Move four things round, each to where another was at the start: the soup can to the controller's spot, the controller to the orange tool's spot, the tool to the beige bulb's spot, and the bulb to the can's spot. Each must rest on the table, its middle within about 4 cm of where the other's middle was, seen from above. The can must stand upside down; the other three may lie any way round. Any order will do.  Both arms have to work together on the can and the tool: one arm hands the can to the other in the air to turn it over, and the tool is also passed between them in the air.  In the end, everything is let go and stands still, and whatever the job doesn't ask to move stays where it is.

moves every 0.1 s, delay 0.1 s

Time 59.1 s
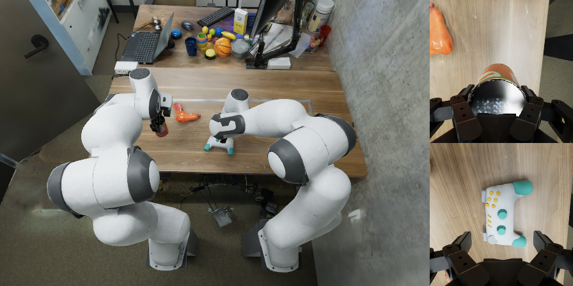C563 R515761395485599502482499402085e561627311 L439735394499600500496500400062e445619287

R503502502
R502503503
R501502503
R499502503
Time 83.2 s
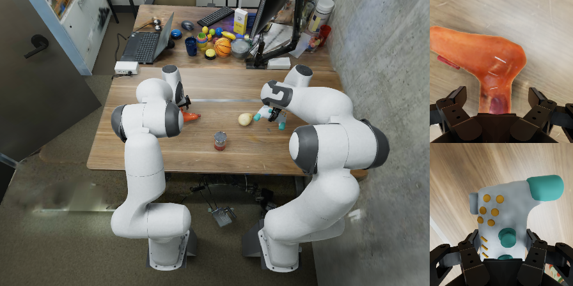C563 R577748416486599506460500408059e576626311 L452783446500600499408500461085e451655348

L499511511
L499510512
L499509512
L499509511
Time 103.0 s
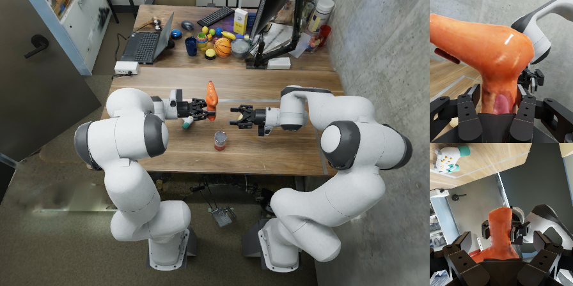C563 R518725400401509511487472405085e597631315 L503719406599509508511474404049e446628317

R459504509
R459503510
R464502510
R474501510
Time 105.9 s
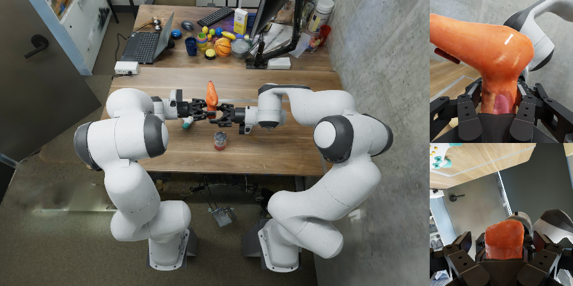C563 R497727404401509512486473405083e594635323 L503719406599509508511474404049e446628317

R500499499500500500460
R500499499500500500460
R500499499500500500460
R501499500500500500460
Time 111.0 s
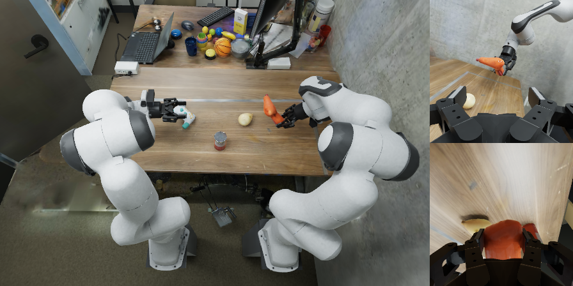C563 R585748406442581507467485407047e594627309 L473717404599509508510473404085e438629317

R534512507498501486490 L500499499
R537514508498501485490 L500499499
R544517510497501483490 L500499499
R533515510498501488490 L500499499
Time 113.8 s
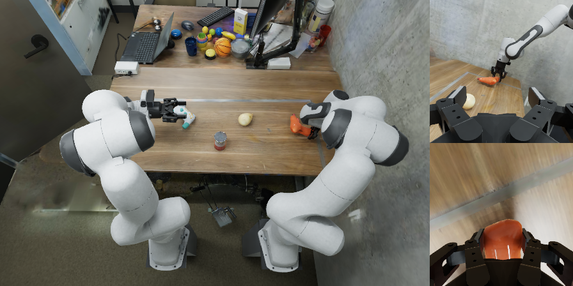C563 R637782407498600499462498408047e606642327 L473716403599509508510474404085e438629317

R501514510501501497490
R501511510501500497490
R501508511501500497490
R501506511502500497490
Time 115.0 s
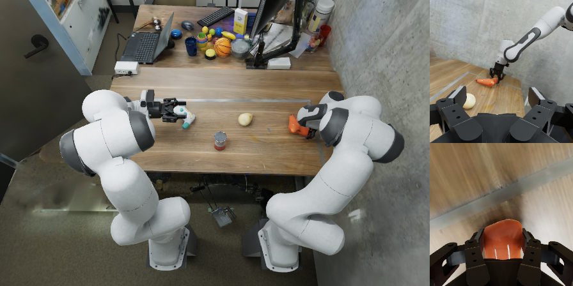C563 R636786410500600500462500408047e606645330 L473717403599509508510474404085e438629317

R501499498
R500499498
R499499498
hold
R499499498
R499499498
R499499498
R499499498
R499499498
R499499498
R499499498
R499499498
R499499498
R499499498
R499499498500500500538
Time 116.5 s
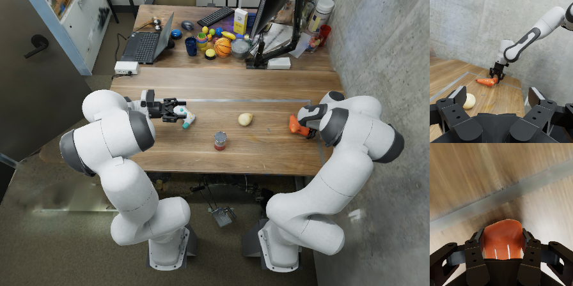C563 R637786410500600500461500408047e606645330 L473717403599509508510474404085e438629317

R499499498500500500538
R499498498500500500538
R499497499500500500530
R500487499500500500519
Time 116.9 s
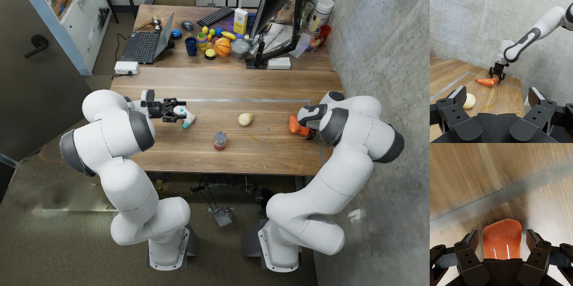C563 R637786410500600500462500408078e606645330 L473717403599509508510474404085e438629317

R500476500500500500507
R499457499
R499442499
R497429498
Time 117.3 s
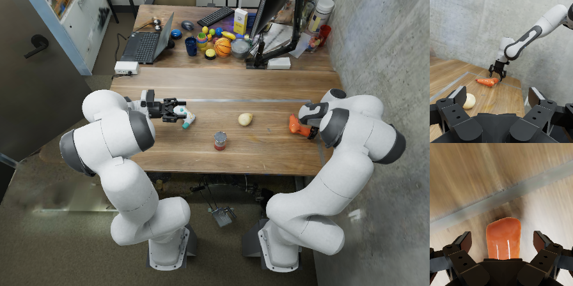C563 R638779411502600499462500408085e604641326 L473717403599509508510474404085e438629317

R496422497
R494431496
R494444496501500503500
R493468497501499504500
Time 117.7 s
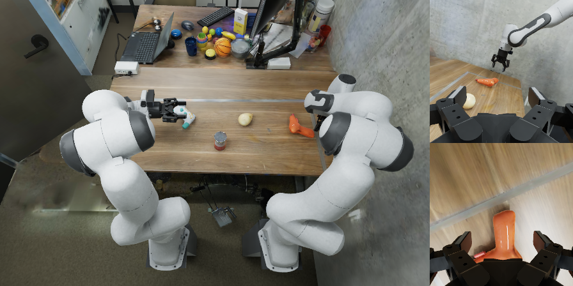C563 R638756410504600499460500408085e599633318 L473717403599509508510474404085e438629317

R494488498501498504500
R494500499501498504500
R494505500501498504500
R495504502501498504500
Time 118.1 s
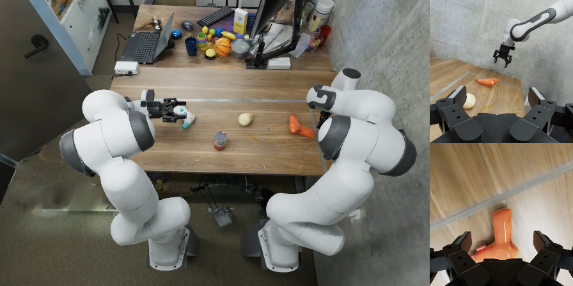C563 R638752409504600499460500409085e597631315 L473717403599509508510474404085e438629317

R495503504502498504500
R497501504502498503500
R499501504
R500501503
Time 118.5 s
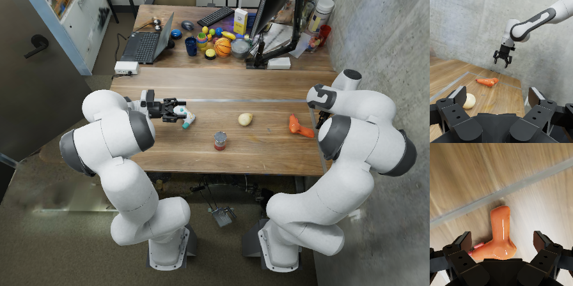C563 R637753409501600499461500408085e597631315 L473717403599509508510474404085e438629317

R500502503
R500502502
R500502502
R500502501
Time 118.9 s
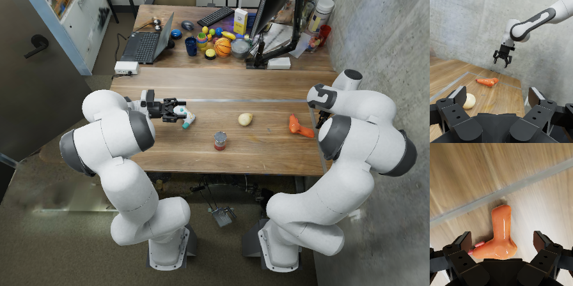C563 R637753410500600500461501408085e597631315 L473717403599509508510474404085e438629317

R500502501
hold
hold
hold
hold
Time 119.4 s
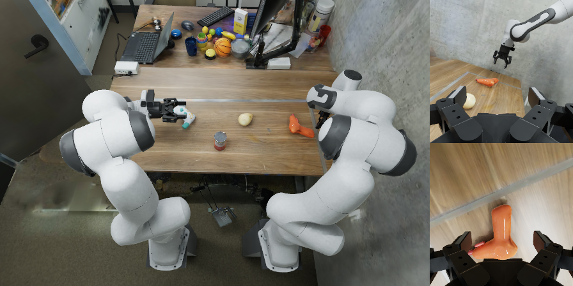C563 R637753410500600500461500408085e597631315 L473717403599509508510474404085e438629317

hold
hold
hold
hold
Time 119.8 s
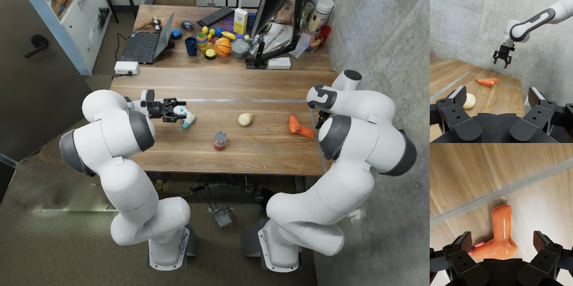C563 R637753410500600500461500408085e597631315 L473717403599509508510474404085e438629317

hold
hold
hold
hold
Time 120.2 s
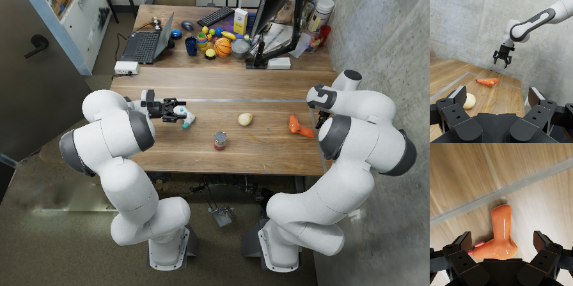C563 R637753410500600500461500408085e597631315 L473717403599509508510474404085e438629317

hold
hold
hold
hold
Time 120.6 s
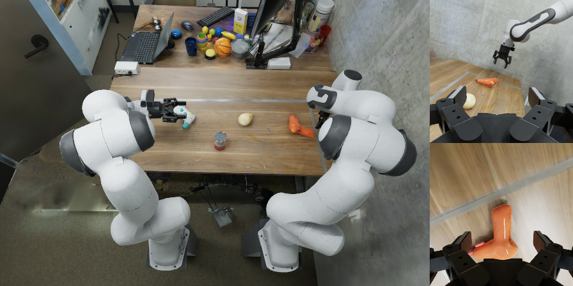C563 R637753410500600500461500408085e597631315 L473717403599509508510474404085e438629317

done
